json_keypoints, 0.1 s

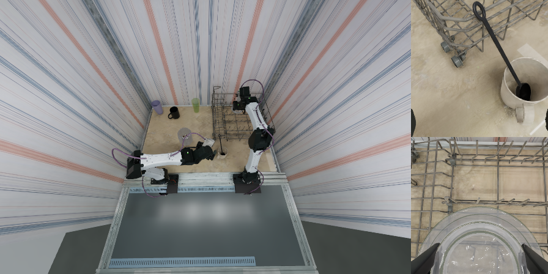R 514 -259 240, 60 1 -80, 2 -100 0, 57. L 177 -28 201, 66 -45 -60, -58 -82 -2, 91. Camera -167 -2 954, 49 0 -87, -1 -100 -1
{"right": {"points": [442.2, -261.1, 335.7, 513.3, -221.1, 239.7, 515.0, -297.8, 239.8]}, "left": {"points": [98.5, 26.1, 273.4, 145.3, -73.5, 200.1, 209.3, 17.1, 201.8]}}

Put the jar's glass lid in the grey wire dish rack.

{"right": {"points": [459.1, -276.6, 319.7, 523.6, -240.9, 218.5, 524.4, -312.4, 219.0]}, "left": {"points": [82.1, -11.2, 225.4, 122.7, -115.7, 155.2, 191.5, -28.7, 153.2]}}
